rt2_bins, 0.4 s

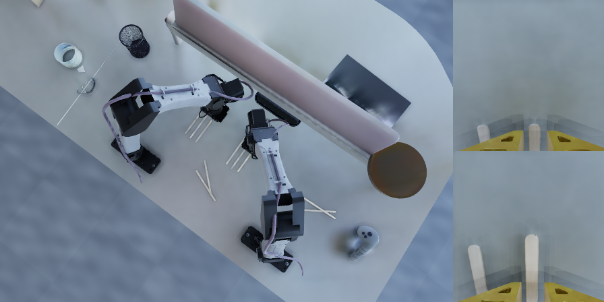R 280 -57 17, -2 -1 -100, -1 -100 1, 11. L 305 147 18, -2 1 -100, 0 -100 -1, 11. Camera 124 -43 964, 9 7 -99, 58 -81 -1

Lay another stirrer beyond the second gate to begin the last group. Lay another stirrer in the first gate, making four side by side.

0 127 136 143 133 121 130 197 133 130 141 125 122 127 196
